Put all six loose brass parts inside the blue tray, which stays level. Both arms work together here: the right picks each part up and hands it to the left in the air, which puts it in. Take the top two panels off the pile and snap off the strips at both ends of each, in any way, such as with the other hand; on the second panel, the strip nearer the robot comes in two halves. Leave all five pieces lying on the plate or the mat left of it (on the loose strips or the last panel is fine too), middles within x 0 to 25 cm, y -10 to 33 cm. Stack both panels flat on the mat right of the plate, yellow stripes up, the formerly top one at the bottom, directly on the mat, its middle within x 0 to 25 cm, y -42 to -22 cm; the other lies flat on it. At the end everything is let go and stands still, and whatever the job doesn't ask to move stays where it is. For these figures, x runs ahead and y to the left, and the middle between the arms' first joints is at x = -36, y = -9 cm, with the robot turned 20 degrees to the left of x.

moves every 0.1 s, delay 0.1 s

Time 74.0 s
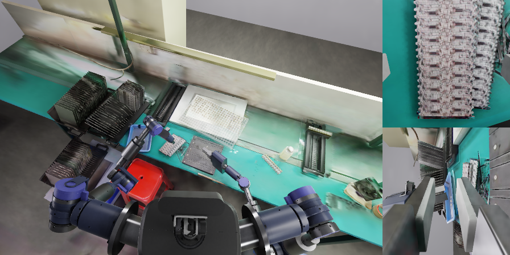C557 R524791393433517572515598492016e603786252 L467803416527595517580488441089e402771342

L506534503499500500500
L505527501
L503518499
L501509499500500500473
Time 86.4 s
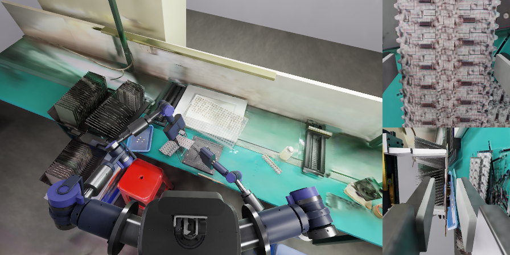C557 R507794401433517573514599491016e615790275 L491799411535591478447500415076e403742368

R496501503
hold
hold
hold
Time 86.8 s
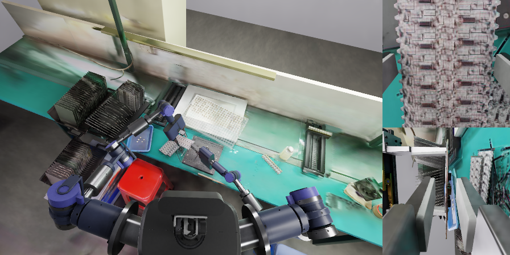C557 R506795401433517573514598490016e613790275 L491799411535591478447500415076e403742368

R500500499500500500485
R500500500500500500485
hold
hold
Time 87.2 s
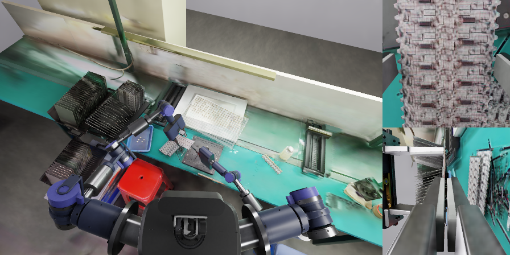C557 R506795401434517573515598490002e609790274 L491798411535591478447500415076e403742368

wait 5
R500500500497500495500
R500500499494500491500
R499499499490500483500
R499498500486500476500
R501498500488500481500
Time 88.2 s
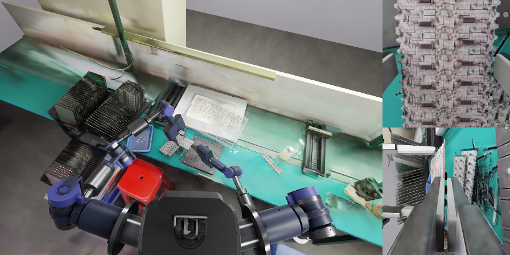C557 R506796401441544567538589475002e593788272 L490799411534591477447499415076e403742368

R500496499492500487500e484498527
R512502494492499485500e503503531 L500498500497497498490
R523503490493498482500 L500498499494495497490
R536504492496490481500 L500496498488490496490
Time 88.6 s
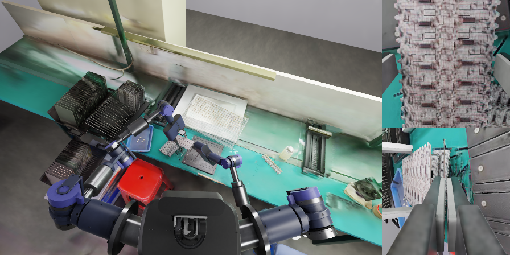C557 R512797398453565559558574464002e587787284 L491798410537589475450497414076e402742368

R545505497498481480500e541506549 L500494498484486494490
R556505504501474481500e559504556 L500492498479482491490
R564503510505468482500 L500489496475478489490
R567503511505466482500 L499490497473476489490
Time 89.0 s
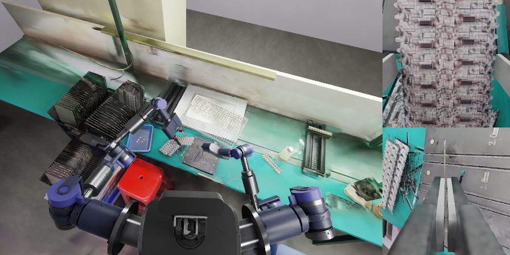C557 R529798396454577544582556489002e601787300 L492794410553577464470477407076e400744367

R567504511504466482500 L499490497473476489490
R566503511504467482500 L502491496473476488490
R565503510505467482500 L505492495473477488490
R565503510505466482500 L509496493472477489490
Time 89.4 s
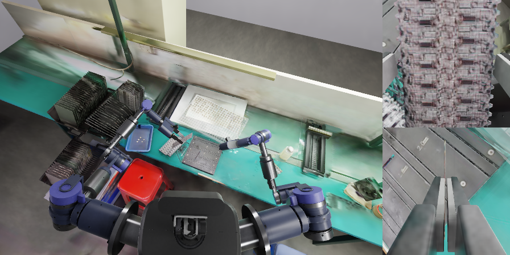C557 R557800400458587526587530538002e627780318 L492790408578549461496442419076e393754360

R566503510504467482500 L513497492473476489490
R559503510504470484500 L519499489473476488490e497546448
R553503509504474486500e528480514 L523502487473476488490e504545441
R537510507503482490500e517489505 L526503486473477489490
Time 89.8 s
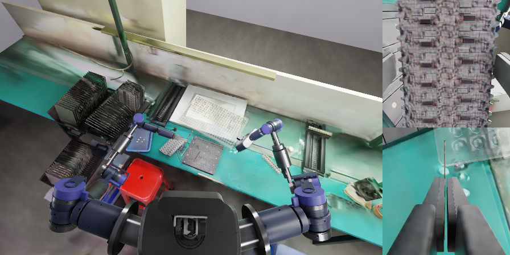C557 R586802403474596514558504581001e646770328 L500788405597519483510411456076e388772339

R522518506501488493500 L529504485473477489490
R509528505500494496500 L524505487478480491490
R500534505 L519504489482484492490
R498528503 L514503492487489495490
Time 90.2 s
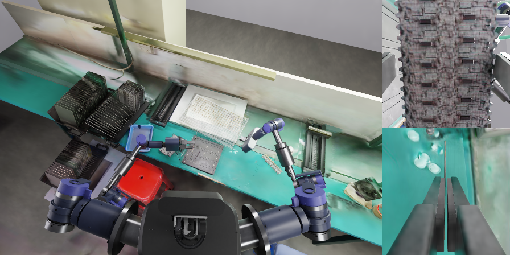C557 R592810406479597512550500587001e650768328 L510789399600505506505401490076e391784318

R498520501 L508503494492494497490
R498510500 L504501498497497498490
R499503500
hold
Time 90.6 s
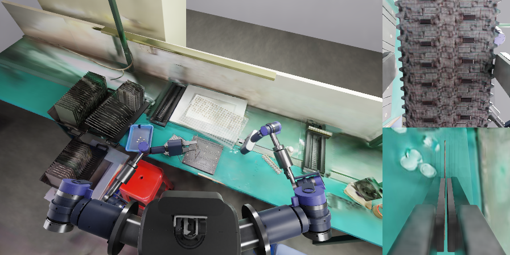C557 R591817406479597512550500587001e648770326 L513788398599501515501400500076e394787310

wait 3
R494502502
R487504505
R484505505
R483503506
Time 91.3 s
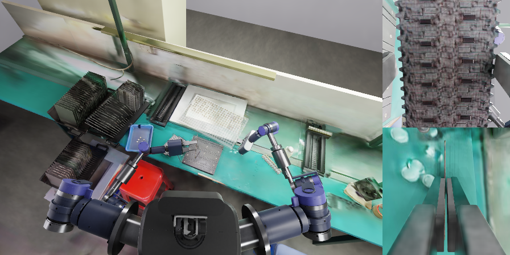C557 R587820407480597512549500587001e646770327 L513788398599501515501400500076e394787310

R488501500500495500500
R494500494500490500500
R495500487500484500500
R493500483500478500500
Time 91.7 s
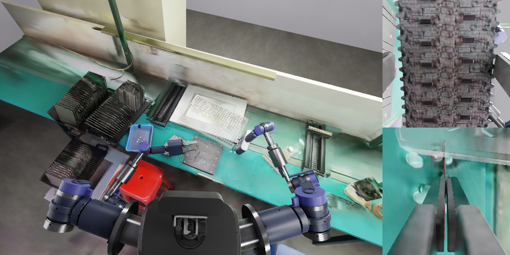C557 R582820405478597509536500593001e644770329 L513788398599501515501400500076e394787310

R494500482500477500500
R496500482500478500500
R498500485500484500500
R499500489500488500500
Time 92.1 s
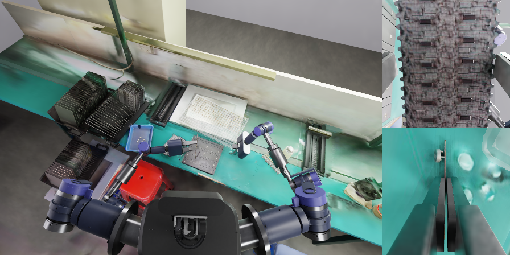C557 R580820398476597502505500600001e646769329 L513788398599501515501400500076e394787310

R500499497500497500500
R501498504500505500500
R500486503500503500500
R500476501
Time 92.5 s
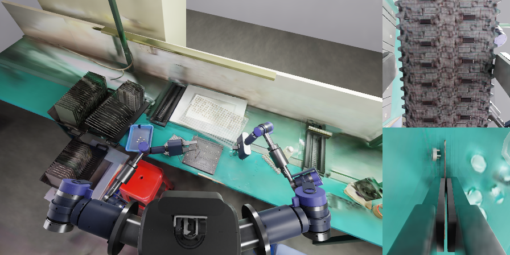C557 R580818397477597501504500600001e647769330 L513788398599501515501400500076e394787310

R497473501499505502500
R495473502498509504500
R488484502497517507500
R483494503495525510500e485515486
